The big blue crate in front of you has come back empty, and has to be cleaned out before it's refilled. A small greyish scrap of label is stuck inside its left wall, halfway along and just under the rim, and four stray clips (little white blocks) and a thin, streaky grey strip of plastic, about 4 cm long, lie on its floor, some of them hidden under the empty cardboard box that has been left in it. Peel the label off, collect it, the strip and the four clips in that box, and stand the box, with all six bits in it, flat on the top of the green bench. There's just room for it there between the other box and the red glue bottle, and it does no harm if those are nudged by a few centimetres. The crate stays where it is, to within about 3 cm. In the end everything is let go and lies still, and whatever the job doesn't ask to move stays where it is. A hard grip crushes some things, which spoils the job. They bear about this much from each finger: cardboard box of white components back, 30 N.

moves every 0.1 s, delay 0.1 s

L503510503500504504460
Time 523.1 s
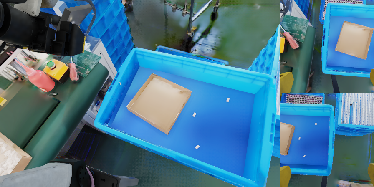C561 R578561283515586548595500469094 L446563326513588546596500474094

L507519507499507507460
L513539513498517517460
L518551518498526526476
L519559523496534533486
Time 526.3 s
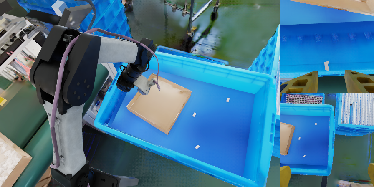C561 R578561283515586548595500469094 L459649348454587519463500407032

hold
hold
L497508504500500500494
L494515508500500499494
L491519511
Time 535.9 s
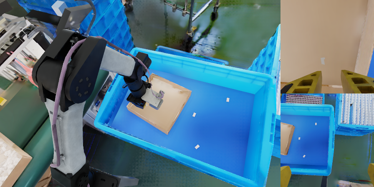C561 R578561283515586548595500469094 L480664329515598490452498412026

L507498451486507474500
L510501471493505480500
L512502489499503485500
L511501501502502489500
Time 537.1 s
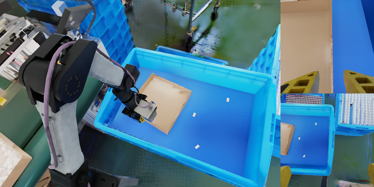C561 R578561283515586548595500469094 L481665314537589475446499416029

hold
hold
hold
hold
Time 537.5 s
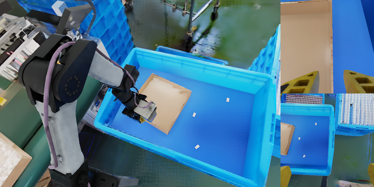C561 R578561283515586548595500469094 L481665314538589475446500416029

L500506503499501501500
L500513505499503500500
L500520506
L500524505
L501521504
L502518505
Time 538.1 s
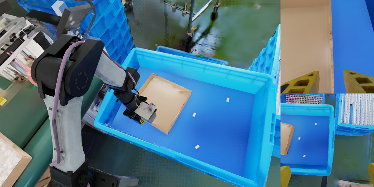C561 R578561283515586548595500469094 L481672314537588472444497417029

L503513507
L503509508
L503505507
L503502505
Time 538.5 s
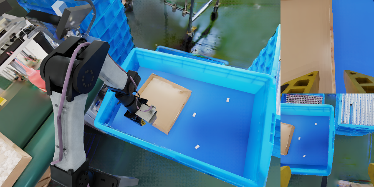C561 R578561283515586548595500469094 L481676314537588472444498417029

L502501504
L502501504
L502501503
L501501502
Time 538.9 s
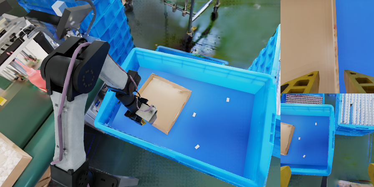C561 R578561283515586548595500469094 L481676315538589473444499417029

hold
hold
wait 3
R499510505500500500460 L500500500500500501476
R497520511501500500460 L500500500500500501476
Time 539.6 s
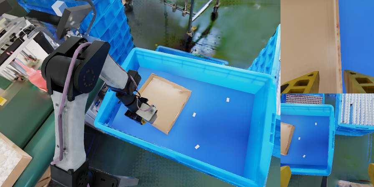C561 R578561283515586548595500469085 L481676316538589473444499417023

R495541522502501499460 L500500500500500501489
R493552532505501498478
R493558540508502496487
R497558547511504495500
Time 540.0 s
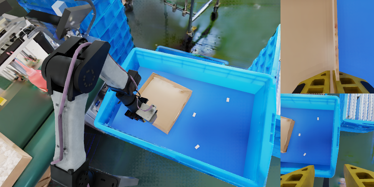C561 R574578287511589544596502472035 L481676316538589473444499417003

R499556552514505494500
R500554555515505494500
R500556557515505494500
R500558557515505495500
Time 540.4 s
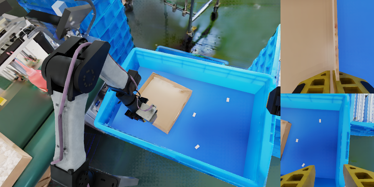C561 R570602298513588546596501471034 L481676316538589473444499417002

R500559556515505495500
R501558556516505495500
R501558555516505495500
R502558553516504495500
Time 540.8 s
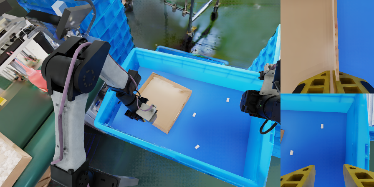C561 R568628310516586549595500470034 L481676316537589473444499417002

R503559550515504496500
R504560548514503496500
R505558544513503497500
R506554543512502497500
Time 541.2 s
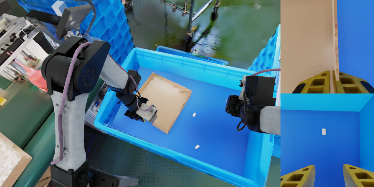C561 R568654319518584551595499468034 L481676316537589473444499417002

R507540542513502497500
R506531538512502497500
R505520529510502498500
R504515522508501498500
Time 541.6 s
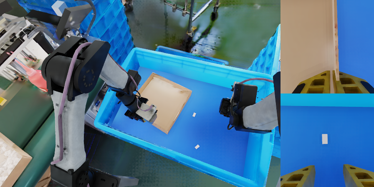C561 R569672326519581555595500467034 L481676316537589473444499417002

R502507515506501498500
R502502511504501498500
R501500508503501499500
R501500507503501499500
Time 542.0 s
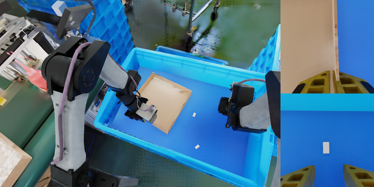C561 R570675330520579558594500467034 L481676316537589473444499417002

R501501505
R501501505
R500502503
R500501502
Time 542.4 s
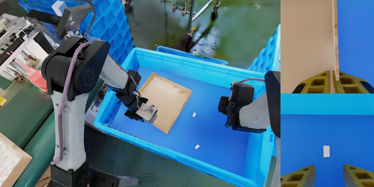C561 R570675331520578559594501467034 L481676316537589473444499417002

hold
hold
hold
hold
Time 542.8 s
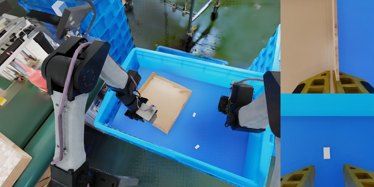C561 R570675331521577560594500466034 L481676316537589473444499417002

R502504508499500500494
R504507517499499500494
R504510518
R503512510
R501513499496499500500
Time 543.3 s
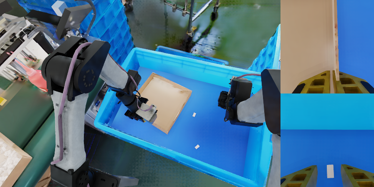C561 R571675338522575562594501466028 L481676316537589473444499417002

R500512494496499500500
R500508494496499500500
R500504495497499500500
R501502497
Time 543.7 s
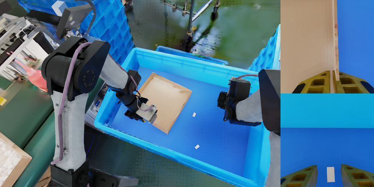C561 R571678338521576561594501466028 L481676316537589473444499417002

R501502497
R501502497
R500502497
R501502497
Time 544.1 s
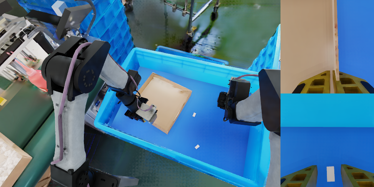C561 R571678338521577560594500466028 L481676316537589473444499417002

hold
hold
hold
hold
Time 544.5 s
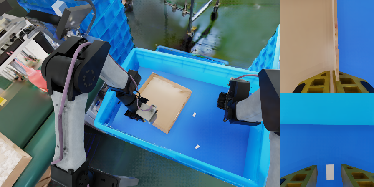C561 R571679337521578559594500467028 L481676316537589473444499417002

R499501500
R499503500
R499504500500500500495
R500505500500500500495
R500505501501500500495
R500504502501500500495
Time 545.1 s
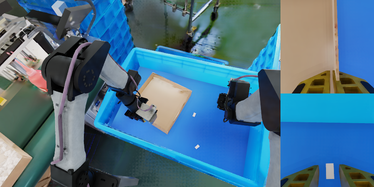C561 R571680337521578559594499467024 L481676316537589473444499417002

R500503502501500500495
R500503501501500500495
R500503500500500500495
R500503500500500500495
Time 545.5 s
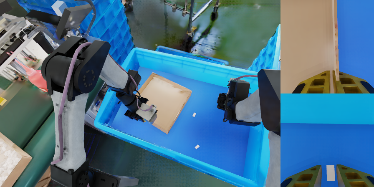C561 R571680337521578559595500467017 L481676316537589473444499417002

R501503500500500500495
R501503499500500500495
R500503499500500500495
R499503498499500500495
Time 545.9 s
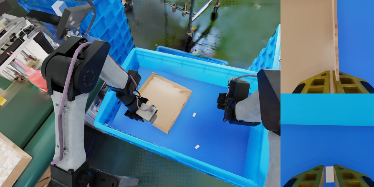C561 R571680338521577560595500468010 L481676316537589473444499417002

R499503497499500500495
R500503497499500500495
R500503497499500500495
R500503497499500500507
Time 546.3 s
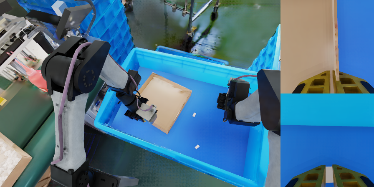C561 R571680338521577560595500468008 L481676316537589473444499417002

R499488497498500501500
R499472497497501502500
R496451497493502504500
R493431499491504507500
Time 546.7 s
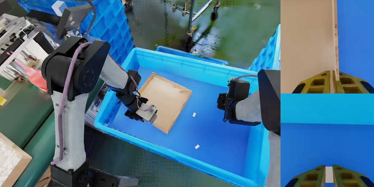C561 R571679336520579557595499468008 L481676316537589473444499417002

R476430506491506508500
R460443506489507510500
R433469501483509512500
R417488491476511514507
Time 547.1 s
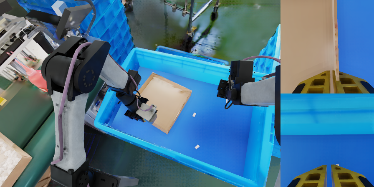C561 R564661340516585551593503464005 L481676316537589473444499417002

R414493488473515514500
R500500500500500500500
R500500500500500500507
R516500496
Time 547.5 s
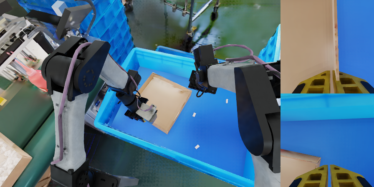C561 R542660343508592539593507463002 L481676316537589473444499417002

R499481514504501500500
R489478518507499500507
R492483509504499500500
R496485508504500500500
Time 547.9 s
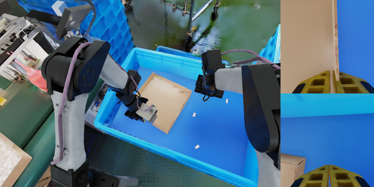C561 R546661342509592538592506462000 L481676316537589473444499417002

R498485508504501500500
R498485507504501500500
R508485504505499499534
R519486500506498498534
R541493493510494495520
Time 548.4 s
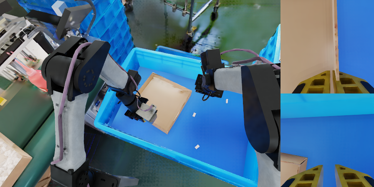C561 R545660342509592539593507463023 L481676316537589473444499417002

R558504484512491493500
R559517484512490492500
R546521493513489492500
R522516506513489494500
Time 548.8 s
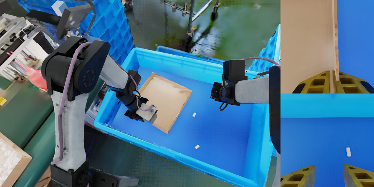C561 R562663335513588545594503466033 L481676316537589473444499417002

R506519509509490496500
R499519502504493499500
R499517497501496500500
R499513495
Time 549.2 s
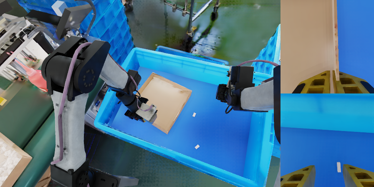C561 R566665338514583555596502472033 L481676316537589473444499417002

R500513493
R500514491
R500515490498498501500
R499514491497498501500
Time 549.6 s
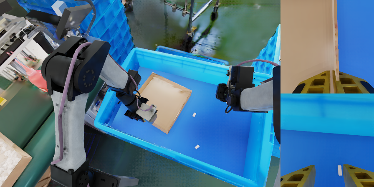C561 R566665339514582556596502474033 L481676316537589473444499417002

R499509494
R500503498
hold
hold
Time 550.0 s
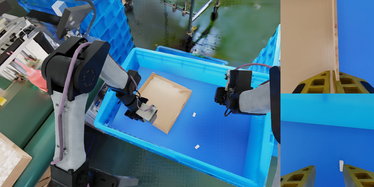C561 R565668337512583555597502476033 L481676316537589473444499417002

R502500499
hold
hold
hold
hold
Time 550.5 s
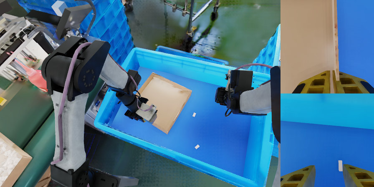C561 R565668337512583555597502475033 L481676316537589473444499417002

hold
R504504499499500500492
R508510498498501499492
R512517497496501499495
R513522497496501499500
R511520500497500499500
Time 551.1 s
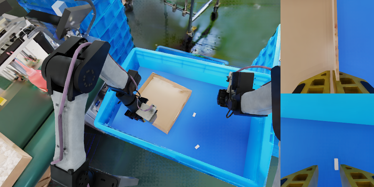C561 R567672335513584552597501474026 L481676316537589473444499417002

R508517503
R504511506
R502507508
R501502508
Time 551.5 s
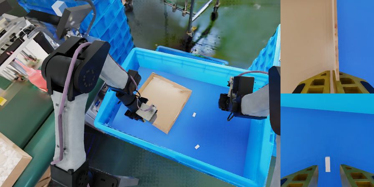C561 R570678333513586549597500474026 L481676316537589473444499417002

R501499509
R501498509
R501498508
R501498507
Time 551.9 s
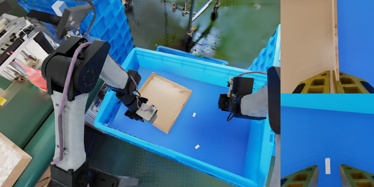C561 R570679334513586549597500474026 L481676316537589473444499417002

R501499505
R500500503
hold
hold
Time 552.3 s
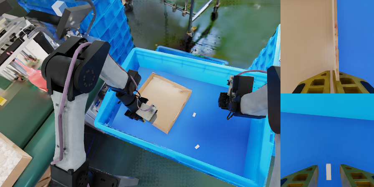C561 R570678335513585551597500475026 L481676316537589473444499417002

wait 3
R500502500
R500505500
R500507500
R500507500
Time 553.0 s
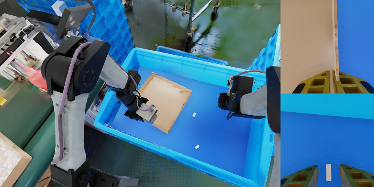C561 R570679335513585550597500475026 L481676316537589473444499417002

R500505500
R500505499
R500505497
R499505497
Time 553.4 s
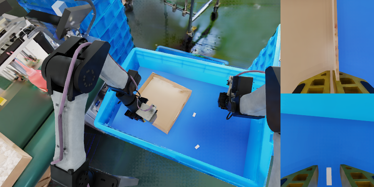C561 R570680336513585552597500475026 L481676316537589473444499417002

R499505496
R499505496
R499505496
R499505496
R499505496
R499505496498500500495
R499504496498500500495
R499504496498500501495
R499504495498500501495
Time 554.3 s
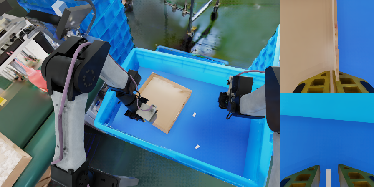C561 R570680337514584552597500474021 L481676316537589473444499417002

R499504495497500501495
R498504495497500501495
R498504494497500501495
R498504494497500501495
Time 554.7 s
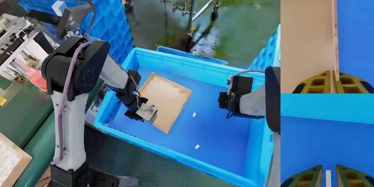C561 R570680337514584552597500474015 L481676316537589473444499417002

R498504494497500501495
R498504494497500501495
R498504493497500501495
R498504493497500501495
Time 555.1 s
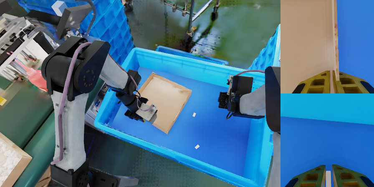C561 R571680337514584552597500474006 L481676316537589473444499417002

R498504493497500501495
R498503493497500501500
R498503493497500501500
R498503493497500501507
R498492493496501501500
R498480493495501502500
R495458493492503504500
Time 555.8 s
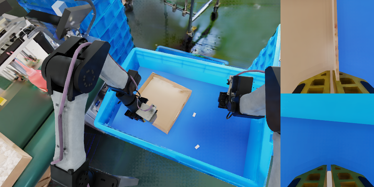C561 R570680337514584552597500474004 L481676316537589473444499417002

R493436495490505505500
R478430504491507506500
R466434512493509506500
R439456511489510507500
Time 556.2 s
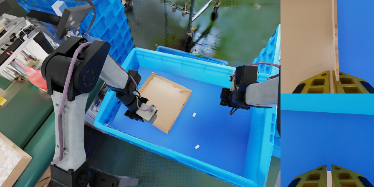C561 R568668334510591540596502471004 L481676316537589473444499417002

R421476502483513508500
R415485497479516508500
R417492494477519507500
R422498488475520506500
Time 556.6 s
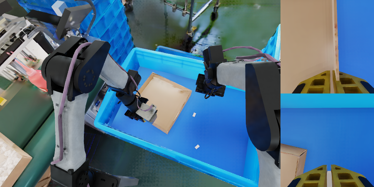C561 R541660341503596528593507465004 L481676316537589473444499417002

R424499484475521505500
R437506484478518504500
R450514484482516502500
R473525483485513501500
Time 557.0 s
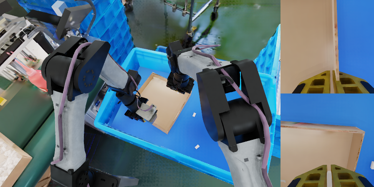C561 R515663342499600509588505452004 L481676316537589473444499417002

R489534485489510499500
R498527490493507499500
R500517498498505499500
R499501505501503500500
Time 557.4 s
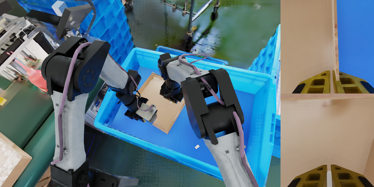C561 R510677336499600495584498445004 L481676316537589473444499417002

R498491510504502500500
R498488510504502500500
R499489508503502500500
R499490508503502500500
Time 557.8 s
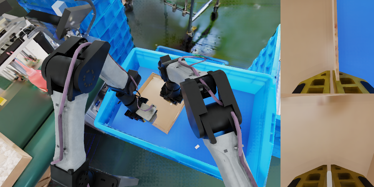C561 R510678336499600494583498445004 L481676316537589473444498417002

R499490508503501500500
R499490507503501500500
R500491506
R500491506
